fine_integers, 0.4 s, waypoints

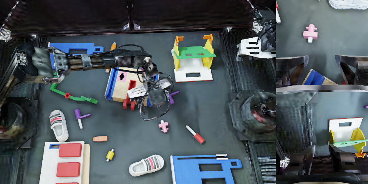R 160 -389 189, 30 13 -94, -2 99 13, 31. L 29 -66 49, -54 -11 -83, -31 95 7, 49. Camera -231 -17 837, 39 0 -92, -3 -100 -1
15952,-38867,18856,-32,28263,1916,3101,2886,-6616,4874,4287,-25214,254,4937

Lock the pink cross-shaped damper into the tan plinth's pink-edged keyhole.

16194,-38887,18671,-49,28263,1814,3170,1548,-10223,3726,2937,-24470,1025,4963
